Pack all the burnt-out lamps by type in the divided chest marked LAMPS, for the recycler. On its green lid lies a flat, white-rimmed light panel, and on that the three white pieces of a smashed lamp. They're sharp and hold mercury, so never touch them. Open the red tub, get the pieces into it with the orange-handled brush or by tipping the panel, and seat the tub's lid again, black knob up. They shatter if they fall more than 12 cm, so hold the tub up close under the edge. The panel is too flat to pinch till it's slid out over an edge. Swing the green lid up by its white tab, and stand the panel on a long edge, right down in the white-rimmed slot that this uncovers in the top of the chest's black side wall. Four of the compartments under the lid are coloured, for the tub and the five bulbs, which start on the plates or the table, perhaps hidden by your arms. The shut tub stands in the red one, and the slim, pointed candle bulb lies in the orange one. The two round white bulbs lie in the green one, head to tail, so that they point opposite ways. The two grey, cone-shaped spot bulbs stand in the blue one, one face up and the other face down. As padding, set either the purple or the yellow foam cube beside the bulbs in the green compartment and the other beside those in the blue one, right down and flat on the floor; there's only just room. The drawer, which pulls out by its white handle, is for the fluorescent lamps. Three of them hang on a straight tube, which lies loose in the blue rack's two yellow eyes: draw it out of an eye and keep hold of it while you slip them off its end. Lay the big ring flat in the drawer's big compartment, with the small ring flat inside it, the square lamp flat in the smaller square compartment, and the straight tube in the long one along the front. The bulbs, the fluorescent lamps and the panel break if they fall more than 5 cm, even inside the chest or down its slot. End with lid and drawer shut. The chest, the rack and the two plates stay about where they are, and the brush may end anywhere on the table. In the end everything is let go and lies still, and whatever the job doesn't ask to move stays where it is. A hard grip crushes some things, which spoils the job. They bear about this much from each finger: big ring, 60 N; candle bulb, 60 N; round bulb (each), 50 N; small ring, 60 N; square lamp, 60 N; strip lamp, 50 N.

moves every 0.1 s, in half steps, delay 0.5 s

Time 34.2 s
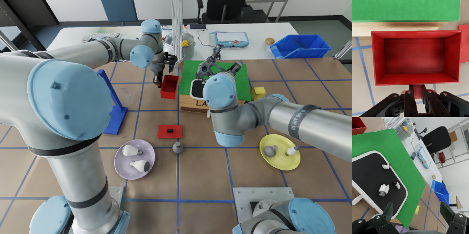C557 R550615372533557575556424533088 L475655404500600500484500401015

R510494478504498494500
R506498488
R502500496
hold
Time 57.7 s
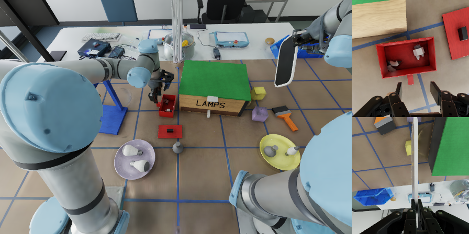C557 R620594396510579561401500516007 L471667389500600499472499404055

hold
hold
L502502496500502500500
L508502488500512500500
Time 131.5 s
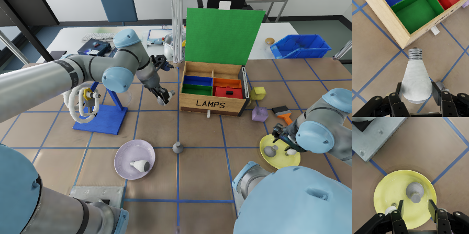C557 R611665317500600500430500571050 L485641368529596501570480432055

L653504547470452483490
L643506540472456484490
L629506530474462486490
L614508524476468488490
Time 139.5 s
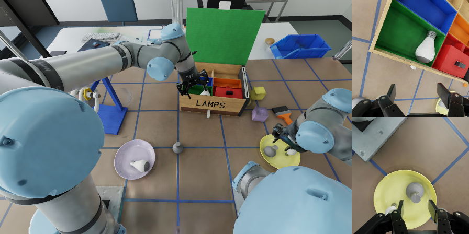C557 R611665317500600500430500571050 L521644372535594493590469531077

L328568297475434546500
L363556336481448536500
L355562322483444540500
L359564322485446540500
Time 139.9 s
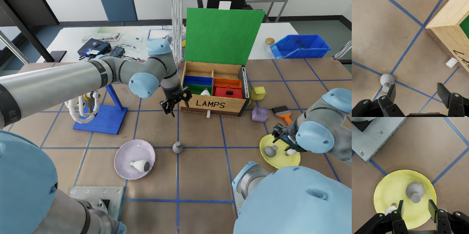C557 R611665317500600500430500571050 L500650351521597488580490559077

L363566322485448540500
L377562336487452538500
L404550372491464530500
L436534413494476520500
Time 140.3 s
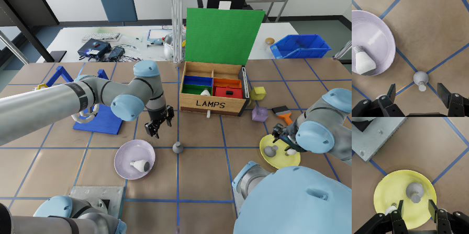C557 R611665317500600500430500571050 L481657329507598482563509577077

L461520449496486512500
L480512472498492506500
L490506486
L494504492
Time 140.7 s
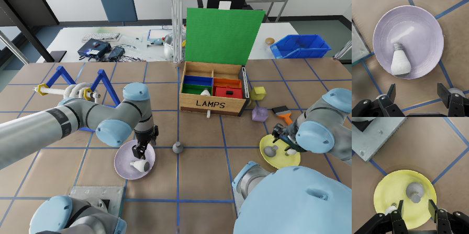C557 R611665317500600500430500571050 L465664309496597477543523587077

L496502496
L496502496
hold
hold
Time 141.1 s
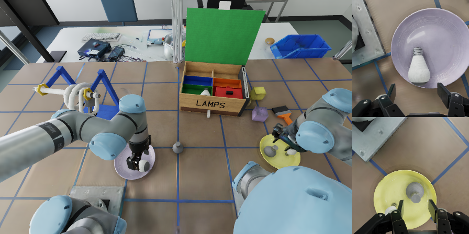C557 R611665317500600500430500571050 L459667301492596475535526590077

hold
hold
hold
L502512502
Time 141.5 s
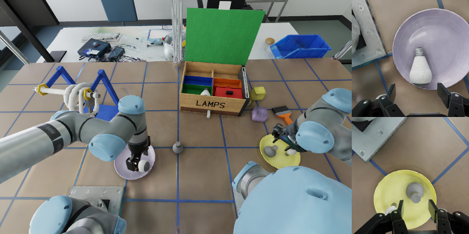C557 R611665317500600500430500571050 L458667300492596474534527590077

L502524504
L502536504
L502544504
L502536502
L502536502
L500538502
L500542502
L500546500
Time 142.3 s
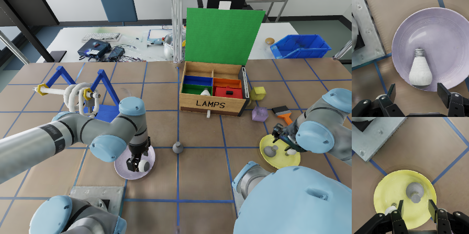C557 R611665317500600500430500571050 L458670300492596474534527590077

L500538500
L500532500
L500528500
L500524500
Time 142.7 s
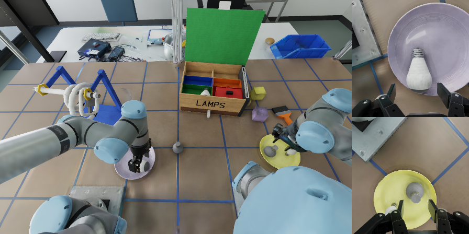C557 R611665317500600500430500571050 L459674300492596474534527590077

L500520500
L500514500
L500508500
L500506500500502500460
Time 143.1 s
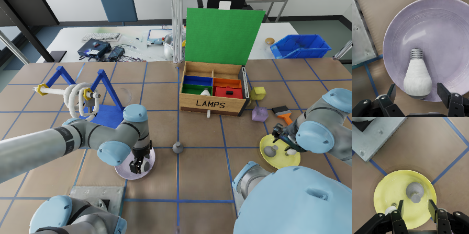C557 R611665317500600500430500571050 L459679300492596474534527590077

L500502500500502500460
L500502500500502500460
hold
L502500500500500500460
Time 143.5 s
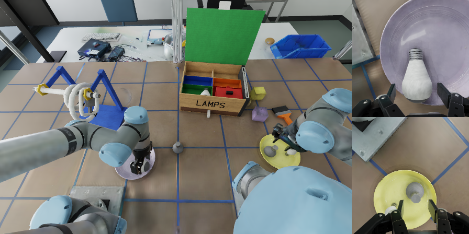C557 R611665317500600500430500571050 L458681300492596474534527590077

L502500500500500500460
L502500500500500500460
L500500500500500500460
hold
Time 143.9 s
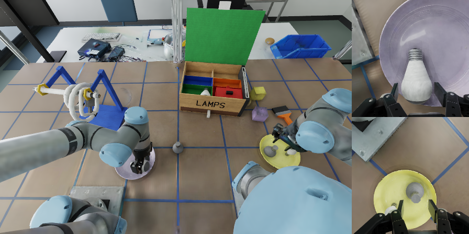C557 R611665317500600500430500571050 L458682300491596474534527590062

hold
hold
hold
L502452502
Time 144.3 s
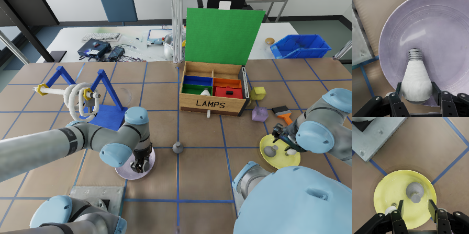C557 R611665317500600500430500571050 L458682300491596475535527590055

L502404502500496500490
L510362516500482500490
L520336528500466500490
L518368524500468500490
L514406518500476500490
L508444510500484500490
L504470506500492500490
L502484504
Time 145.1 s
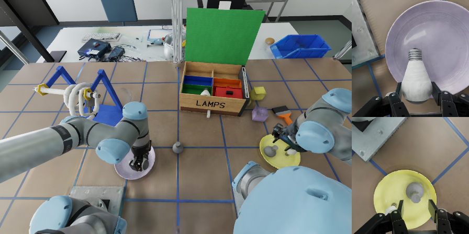C557 R611665317500600500430500571050 L459676301491596474534527590055

L502490502
L500494502
hold
hold
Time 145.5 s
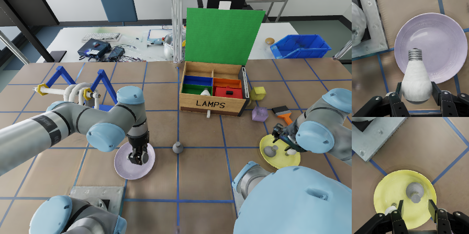C557 R611665317500600500430500571050 L461661303494596473523527593055

hold
hold
L502502504
L510496516502494500490
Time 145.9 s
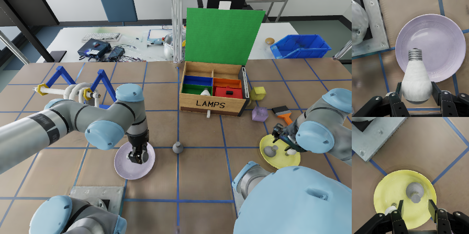C557 R611665317500600500430500571050 L461659304495596473521527594055

L521488534502486500490
L533478557504476502490
L547468581506466502490
L562460605508456502490
L574452629510446502490
L587448649510438502490
L599446664510430502490
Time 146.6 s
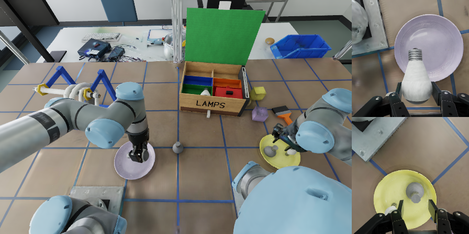C557 R611665317500600500430500571050 L462658306495596474519527594055

L609446678508424500490
L619448686508418500490
L627452694506414498490
L631456696504412498490
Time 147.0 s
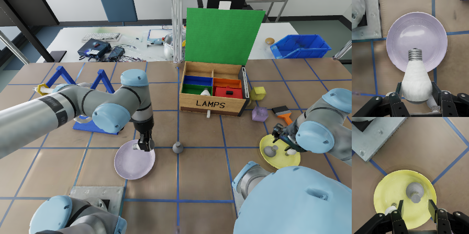C557 R611665317500600500430500571050 L468654317499597476502524597055

L635462696502410496490
L637468694502412494490
L637476688500412494490
L635482680498414492490
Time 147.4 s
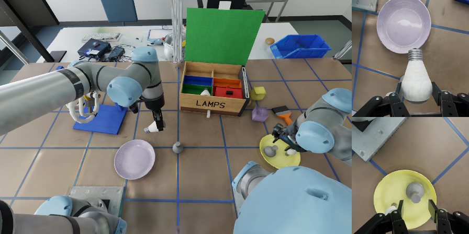C557 R611665317500600500430500571050 L481647338505598481472520594055

L633490668496418492490
L627494654494422490490
L618500640494428490490
L606504624492436490490
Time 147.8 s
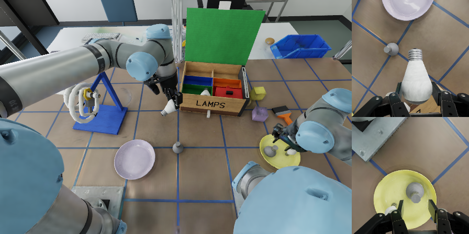C557 R611665317500600500430500571050 L497642362513598486440519578055

L594506606492444492490
L580508589492452492490
L565508569494462494490
L547508547496472496490
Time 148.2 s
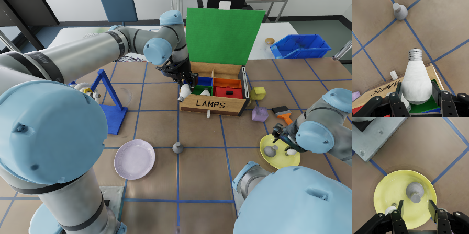C557 R611665317500600500430500571050 L512640382520597491418522552055

L531506529496482496490
L518506516498490498490
L512504508
L506504504
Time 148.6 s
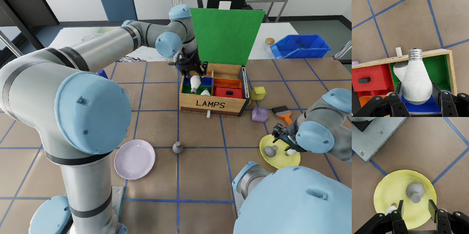C557 R611665317500600500430500571050 L523640395525596493409526532055

L504504500
L504504500
hold
hold
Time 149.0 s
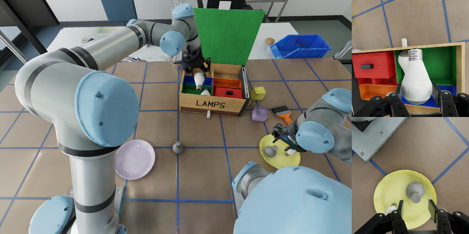C557 R611665317500600500430500571050 L528640400528596495407528521055

hold
hold
hold
L498510500500506500490
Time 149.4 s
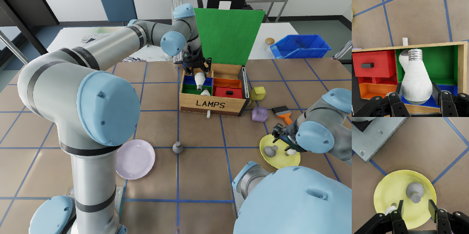C557 R611665317500600500430500571050 L529641401528596494406529520055

L498522500500512500490
L498534500500520500490
L498538502500520500490
L498544502500518500490
L498546502500512500490
L498548502500508500490
L498550500500506500490
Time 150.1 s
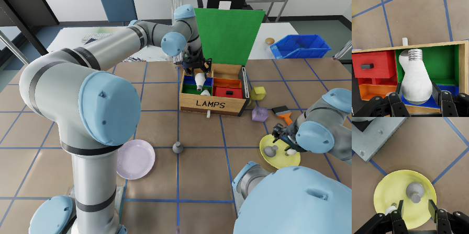C557 R611665317500600500430500571050 L529642401528596494407529522055

L498548500
L498548500
L496548500
L496550500
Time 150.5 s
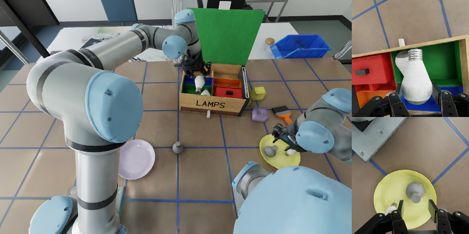C557 R611665317500600500430500571050 L529647401528596492409529529055

L496552500
L498548500
L498542498
L498538498
